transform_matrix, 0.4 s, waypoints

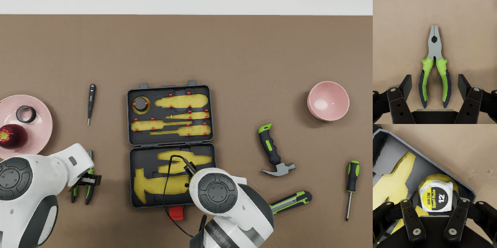R 400 -56 23, 1 0 -100, -79 -62 -1, 63. L 424 286 45, -1 0 -100, -16 -99 0, 72. Camera 439 7 869, 16 -2 -99, -1 -100 2
right matrix: 0.617 -0.787 0.008 0.400 -0.787 -0.617 0.002 -0.056 0.003 -0.008 -1.000 0.023; gripper: 0.063
left matrix: 0.987 -0.159 -0.009 0.424 -0.159 -0.987 0.002 0.286 -0.009 -0.001 -1.000 0.045; gripper: 0.072

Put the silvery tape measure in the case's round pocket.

right matrix: 0.616 -0.788 0.004 0.399 -0.788 -0.616 -0.002 -0.058 0.004 -0.002 -1.000 0.056; gripper: 0.061
left matrix: 0.987 -0.160 -0.003 0.430 -0.160 -0.987 0.001 0.284 -0.004 0.000 -1.000 0.014
